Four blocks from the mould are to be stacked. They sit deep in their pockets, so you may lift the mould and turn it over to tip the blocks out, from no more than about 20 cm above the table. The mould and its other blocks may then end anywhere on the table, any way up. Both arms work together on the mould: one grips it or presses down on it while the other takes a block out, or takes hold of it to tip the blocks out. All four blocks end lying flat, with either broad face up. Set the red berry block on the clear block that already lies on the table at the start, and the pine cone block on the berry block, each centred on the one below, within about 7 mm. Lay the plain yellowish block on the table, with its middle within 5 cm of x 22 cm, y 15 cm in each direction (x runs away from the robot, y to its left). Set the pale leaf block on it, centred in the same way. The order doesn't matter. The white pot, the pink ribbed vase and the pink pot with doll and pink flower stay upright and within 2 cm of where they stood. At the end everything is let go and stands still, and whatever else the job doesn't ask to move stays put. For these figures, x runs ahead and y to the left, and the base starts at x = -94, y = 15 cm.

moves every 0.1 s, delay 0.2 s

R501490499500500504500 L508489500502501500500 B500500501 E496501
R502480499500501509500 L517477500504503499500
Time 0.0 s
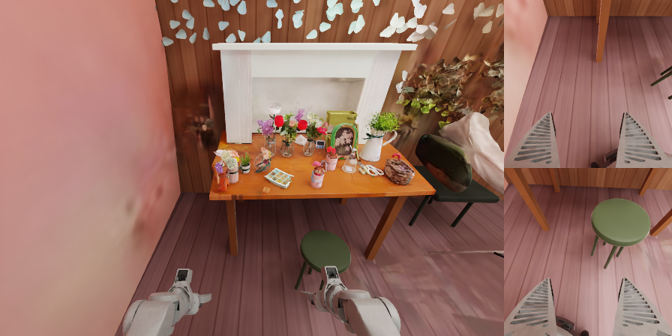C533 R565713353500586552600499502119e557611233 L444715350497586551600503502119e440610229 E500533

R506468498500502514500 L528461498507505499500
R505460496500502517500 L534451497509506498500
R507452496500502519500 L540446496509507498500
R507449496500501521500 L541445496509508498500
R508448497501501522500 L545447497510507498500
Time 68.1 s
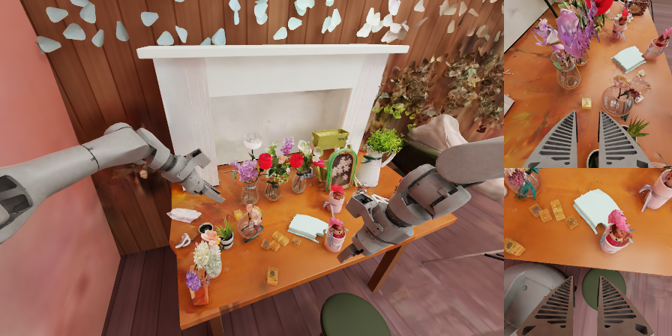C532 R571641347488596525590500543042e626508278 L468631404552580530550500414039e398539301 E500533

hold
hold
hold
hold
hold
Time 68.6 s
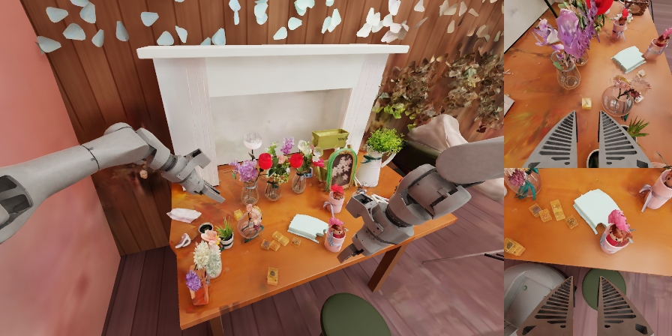C532 R571641347488596525590500543042e626508278 L468631404552580530550500414039e398539301 E500533

done
